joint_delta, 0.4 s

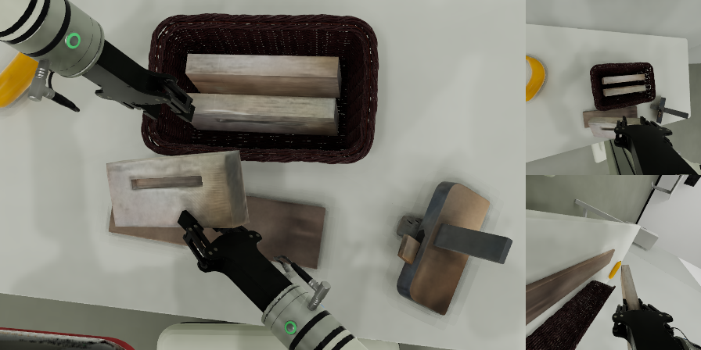R joints -37 115 -130 -91 125 40 -263, 229 -2 153, 66 74 -16, -34 48 81, 28. L joints -79 -89 118 67 -90 -91 -50, 335 14 248, -10 -27 -96, -17 -94 28, 37. Camera 134 -200 850, 21 17 -96, 3 -98 -17

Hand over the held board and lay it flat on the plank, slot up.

R530499463524543453599472 L523489506506523541679499
